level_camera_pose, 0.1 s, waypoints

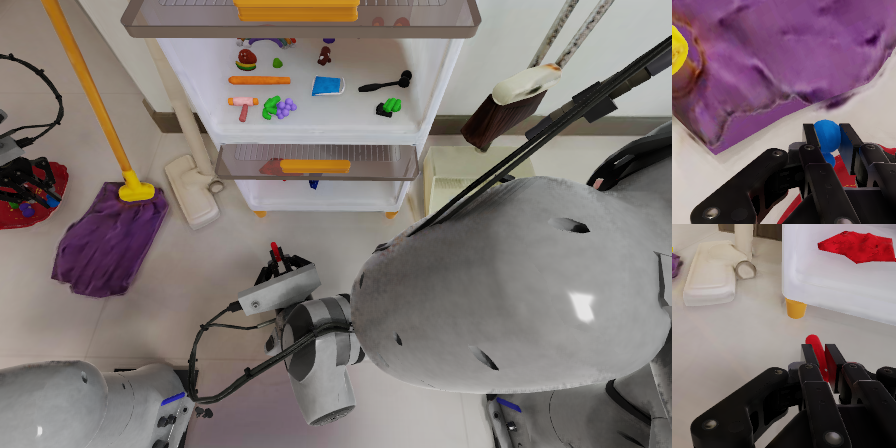R -135 632 228, -37 40 84, 92 2 40, 15. L -697 626 370, 17 97 -17, -74 0 -68, 24. Camera 711, -1 90 43, 100 1 0
R466658307463540584592502540015 L326657342517597483426500432024

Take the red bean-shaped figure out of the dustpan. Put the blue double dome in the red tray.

R448662307459542581589500545000 L313658348516597481425499434000
